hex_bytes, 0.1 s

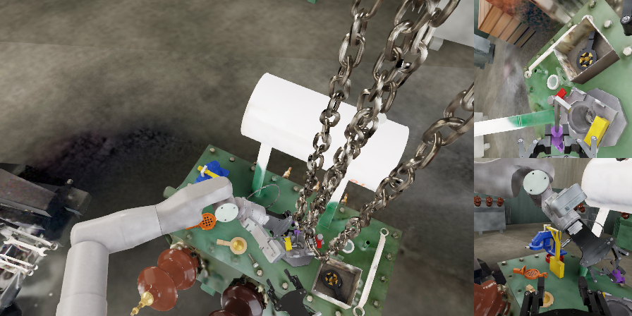R 110 916 181, -47 -6 88, 88 -9 47, 46. L 170 949 326, 80 59 -8, -54 67 -51, 15. Camera 1107, 0 86 52, 100 0 0

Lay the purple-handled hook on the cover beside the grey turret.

80080080080080080058F8848447848528847DFFFF
